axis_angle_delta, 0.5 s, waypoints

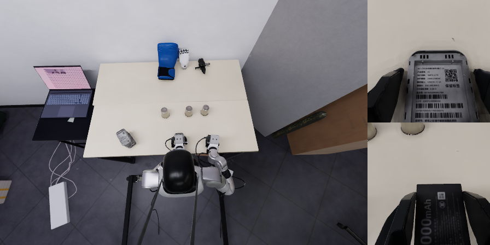R 232 -209 76, 81 -14 -57, -17 -99 0, 48. L 262 6 15, 82 0 -57, 1 -100 0, 73. Camera 0 -15 1006, 35 -2 -94, -6 -100 0

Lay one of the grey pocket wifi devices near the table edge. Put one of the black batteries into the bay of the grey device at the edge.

right position: 0.0 0.3 0.1; rotation: 0.33 0.01 0.94 0.3; gripper: 3.7
left position: -0.1 0.5 1.8; rotation: 0.62 0.78 -0.03 0.6; gripper: 7.3
